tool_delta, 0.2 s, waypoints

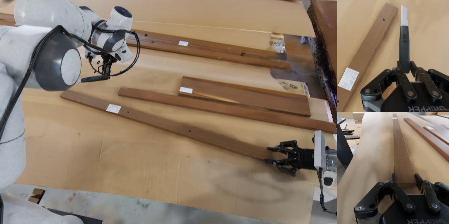R 386 788 346, -84 43 31, 34 -1 94, 49. L -312 728 729, -44 90 -3, -12 -3 99, 26. Camera 812, -1 82 58, 100 1 0

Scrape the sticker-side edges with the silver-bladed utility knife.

R500500500500500500460 L542506477508492478474
